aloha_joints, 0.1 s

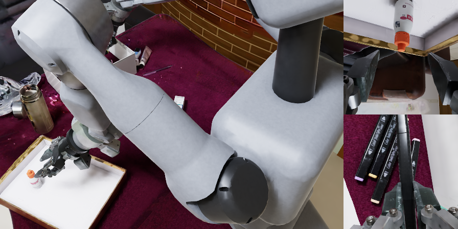R joints -138 -70 68 45 70 -6 -42, 767 -167 79, 38 29 -88, 92 -19 34, 14. L joints 108 82 -46 -120 -15 41 30, 510 293 95, 59 44 -68, -60 80 0, 53. Camera -109 495 899, 41 -53 -74, -79 -61 0
[1.888, 1.425, -0.802, -2.090, -0.268, 0.713, 0.527, 0.60, -2.400, -1.218, 1.184, 0.787, 1.220, -0.107, -0.734, 0.16]

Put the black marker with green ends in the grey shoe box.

[1.888, 1.425, -0.802, -2.090, -0.268, 0.713, 0.527, 0.60, -2.467, -1.232, 1.188, 0.750, 1.224, -0.092, -0.693, 0.00]
